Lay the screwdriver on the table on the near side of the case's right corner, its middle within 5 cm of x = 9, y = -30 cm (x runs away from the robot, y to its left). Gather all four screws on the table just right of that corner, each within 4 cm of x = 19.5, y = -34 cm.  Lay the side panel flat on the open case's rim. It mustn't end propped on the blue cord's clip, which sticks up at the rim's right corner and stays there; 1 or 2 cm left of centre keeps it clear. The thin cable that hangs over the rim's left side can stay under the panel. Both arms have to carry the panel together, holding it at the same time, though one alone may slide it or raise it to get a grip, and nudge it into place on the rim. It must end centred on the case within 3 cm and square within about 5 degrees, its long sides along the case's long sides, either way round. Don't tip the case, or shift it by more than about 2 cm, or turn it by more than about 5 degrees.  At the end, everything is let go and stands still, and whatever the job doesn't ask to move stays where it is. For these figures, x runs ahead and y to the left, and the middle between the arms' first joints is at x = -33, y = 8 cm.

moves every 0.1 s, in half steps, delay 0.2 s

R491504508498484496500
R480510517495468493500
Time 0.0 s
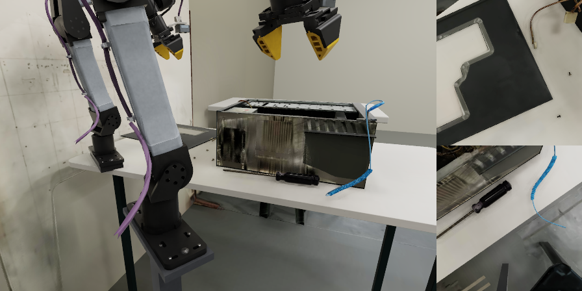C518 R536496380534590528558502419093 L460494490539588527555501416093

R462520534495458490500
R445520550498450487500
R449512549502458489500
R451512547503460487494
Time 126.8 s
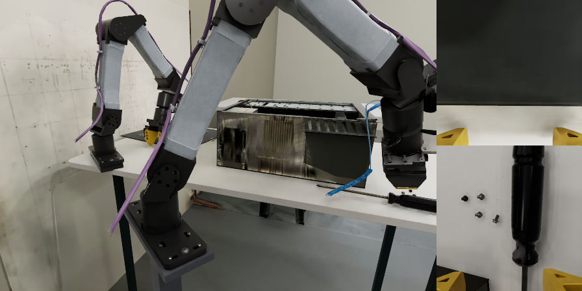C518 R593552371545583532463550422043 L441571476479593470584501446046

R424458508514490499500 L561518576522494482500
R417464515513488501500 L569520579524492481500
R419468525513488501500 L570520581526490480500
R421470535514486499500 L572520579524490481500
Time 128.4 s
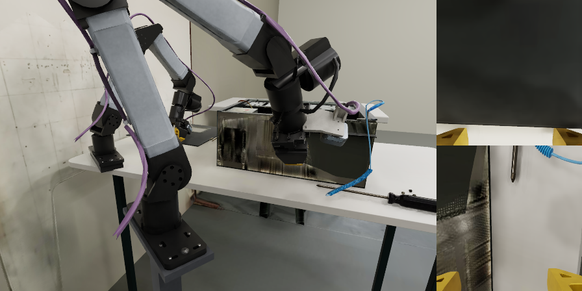C518 R541544385536580548473559424048 L454571489479592466590504456046

R443486556520492496500 L564524575523486483500
R442486553520494496500 L563524577523486483500
R444488552520494496500 L561524576520486483500
R442488550518496497500 L561524576520486483500
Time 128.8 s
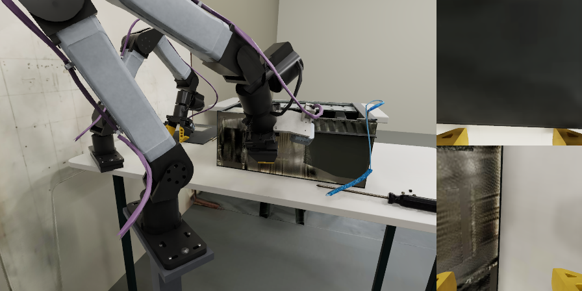C518 R528545393532576556478564426054 L457571493481592466592504460046

R444486552518496497500 L558524573520486483500
R444486552520496496500 L554524569522486484500
R445486550520498496500 L552526568520488486500
R444488549520498496500 L546514559519490485500
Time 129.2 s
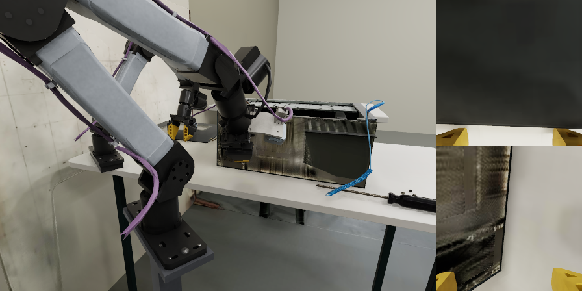C518 R513546401527573563484568429054 L461571498483592466593504464046

R445486550521498497500 L542502553519492485500
R447484552523498499500 L537492543519494485500
R450482557523500499500 L534470540519494485500
R450478563524500500500 L532446536518496486500
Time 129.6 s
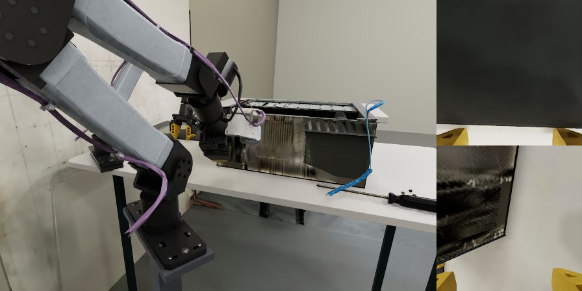C518 R499548407521570569489571431054 L463571500484593467594504466046

R454476564524502500500 L531428535518496486500
R470476561524504500500 L528434559523498483500
R481478558521506500500 L522446578526500483500
R485480556518506500500 L517458595529502483500
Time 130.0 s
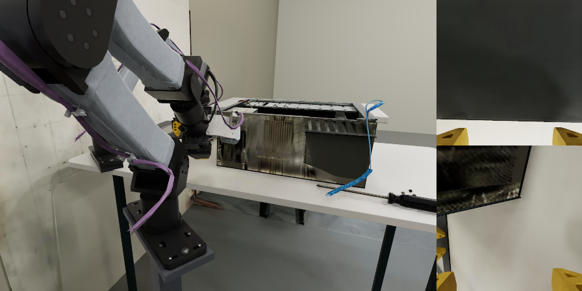C518 R489547413517565574493575435054 L465568503487594470595503468046

R494476546518506500500 L515468607531504482486
R502472534517506499500 L518482609530508484486
R509470526516506500500 L521494612532510485493
R507472522514504499500 L526504616532512485490
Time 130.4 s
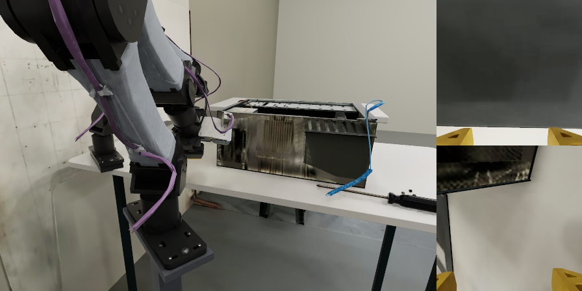C518 R486549418517564575492577436054 L466562516493598481595501470033

R506474521511502499500 L526504619534512485490
R506476521511502499500 L528498623536512484494
R504476520511502499500 L528494626537510482490
R503476521511502499500 L528494629539510483491
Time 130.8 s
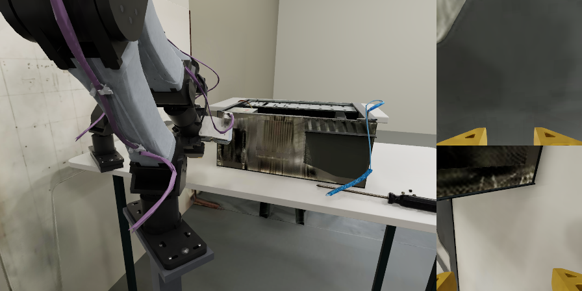C518 R486548418518563575491577437054 L467564529497600491595500468024

R503476521511502499500 L528494629539510483495
R503476521511500499500 L528494629539512483492
R503476521511500499500 L528490631539512483492
R503476521511500499500 L528486631541512483500
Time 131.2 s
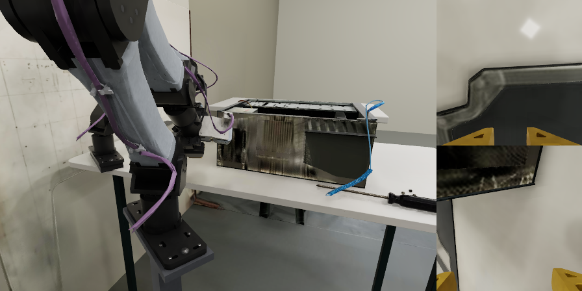C518 R486548418518563575491577437054 L468565542501600502594500466013

R503476521511500499500 L528486631541510483494
R503476521511500499500 L528488623540510485494
R504476520511500499500 L528488616537510485500
R503478518511500499500 L526488603536510486500
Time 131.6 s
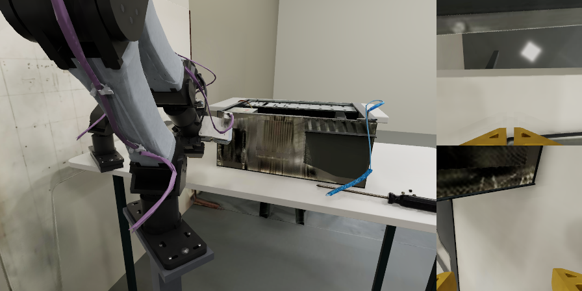C518 R486548418518563576491578438054 L469565558507599515593499463000

R502482515508500499500 L524484582531508490500
R502486513 L523484574529508488500
R502490510 L524482572529506488500
R501490508 L524484572528506487500
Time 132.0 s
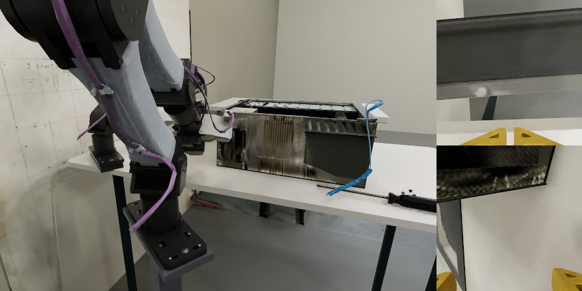C518 R487546420519560577492580440054 L469567566509597521592500461000

R501492508 L523484571526506488500
R502492507 L521484567526506488500
R502492507 L521484564526506488500
R502492507 L522482562525506487500
